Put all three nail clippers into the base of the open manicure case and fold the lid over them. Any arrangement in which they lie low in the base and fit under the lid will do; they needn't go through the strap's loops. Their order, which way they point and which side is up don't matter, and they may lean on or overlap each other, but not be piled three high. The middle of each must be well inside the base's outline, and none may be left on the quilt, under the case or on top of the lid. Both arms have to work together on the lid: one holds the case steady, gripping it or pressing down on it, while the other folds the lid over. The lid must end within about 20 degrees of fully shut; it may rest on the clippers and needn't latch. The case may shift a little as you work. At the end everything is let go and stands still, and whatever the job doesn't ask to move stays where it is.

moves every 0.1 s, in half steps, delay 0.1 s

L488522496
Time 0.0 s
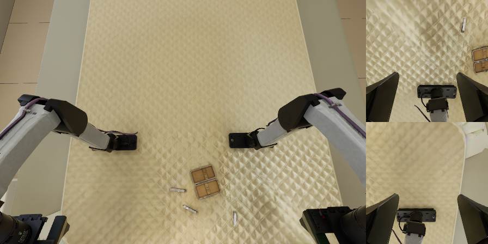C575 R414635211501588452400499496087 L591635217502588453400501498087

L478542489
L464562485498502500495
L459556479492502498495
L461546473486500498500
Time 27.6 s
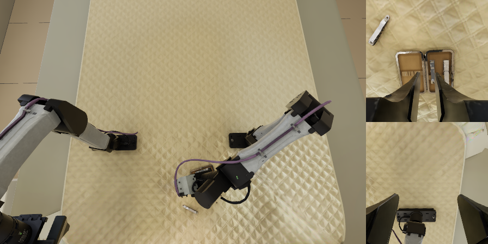C575 R414635211501588452400499496087 L514693238451586486479504598023

L485502456508562496500
L483502455508564498505
L481504455508564500500
L483512453508562500500
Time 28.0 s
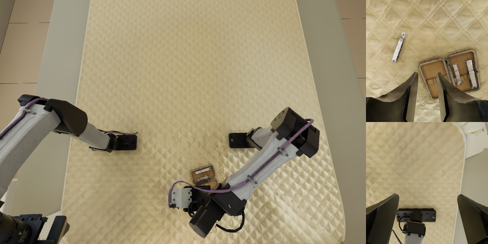C575 R414635211501588452400499496087 L510693225453588501508503600030

L487518458508560500500
L495516480510546500500
L498520490510538500500
L500522496512532500500
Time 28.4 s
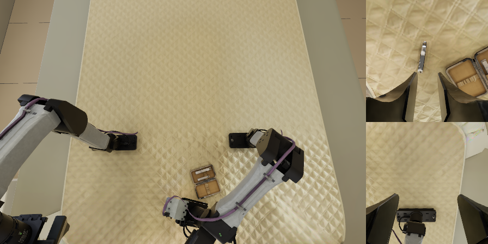C575 R414635211501588452400499496087 L507695216456589510531504595030

L498526492512528500500
L502526494512524500500
L504520502512520500500
L506518508512514502500
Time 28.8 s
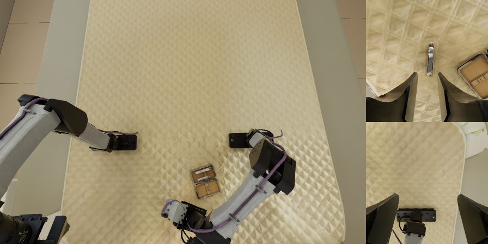C575 R414635211501588452400499496087 L506699212459590515542503591030

L506518512512508502500
L506522514514504502500
L506526514514502502500
L506528512512502502500
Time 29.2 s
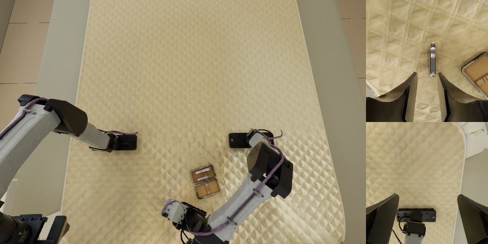C575 R414635211501588452400499496087 L506700211460590517544503590030

L504522512512502504500
L504518512510502504500
L504516512510502504500
L504516512510500504500
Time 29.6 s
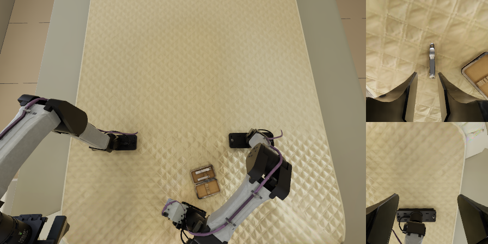C575 R414635211501588452400499496087 L506701211460590518545502589030

L504516512510500504500
L504516512510500504500
L504516512510500504500
L504514510508500502500
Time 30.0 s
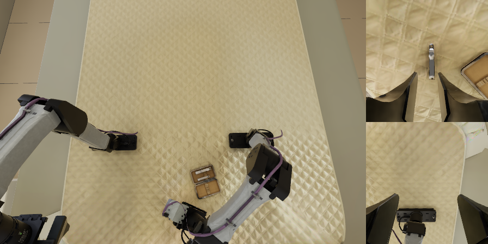C575 R414635211501588452400499496087 L506702212459589520544501590030

L500508506
hold
hold
hold
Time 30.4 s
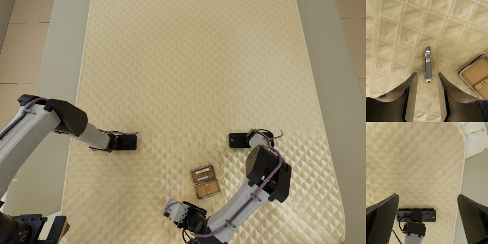C575 R414635211501588452400499496087 L506703213458588522545499589030

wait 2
L502512500500496500500
L504524498500494500500
L504536498500494500500
L502540496498494500500
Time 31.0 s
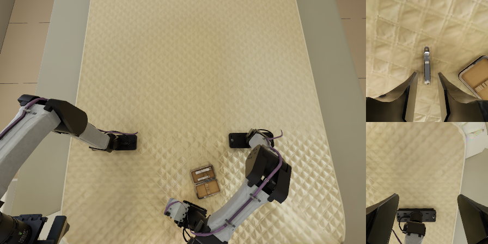C575 R414635211501588452400499496087 L507706213458588522545499590030

L498538494
L498536494
L496524492498494500496
L498514494
